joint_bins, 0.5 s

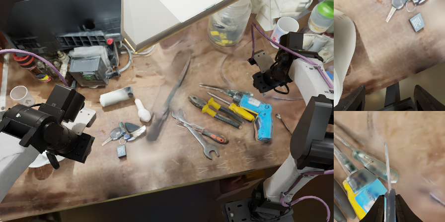R joints -21 103 77 -46 -11 -33, 385 -424 112, 35 7 -93, 24 -97 2, 11. L joints -32 84 81 -78 -3 -2, 239 170 203, 15 -4 -99, -49 -87 -4, 49. Camera -18 -19 857, 44 -9 -90, -20 -98 0

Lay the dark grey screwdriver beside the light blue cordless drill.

98 157 143 137 121 106 0 112 170 139 139 134 66 139
